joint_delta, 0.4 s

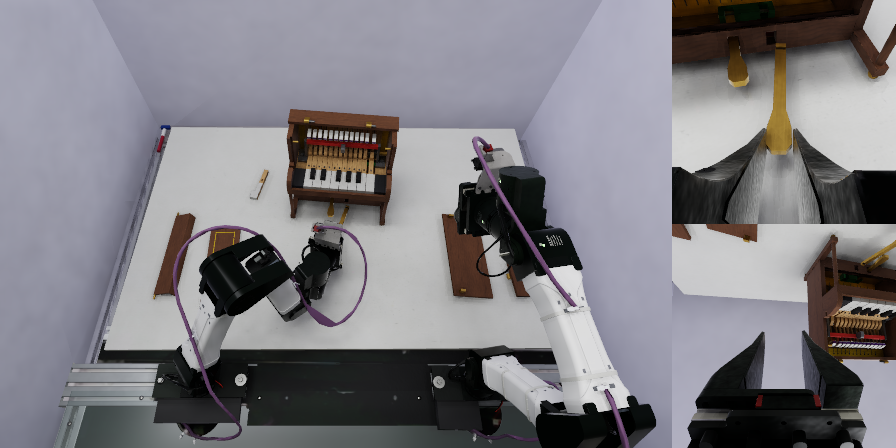R joints 9 58 65 -43 -2 0, 288 -252 276, 80 15 -59, -18 98 0, 36. L joints -52 121 37 76 -33 -5, 354 11 48, 95 -30 -11, -30 -95 2, 18. Camera -159 19 971, 51 -1 -86, 1 -100 1

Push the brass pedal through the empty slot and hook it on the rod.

R500500500500500500501 L518513524479522501482
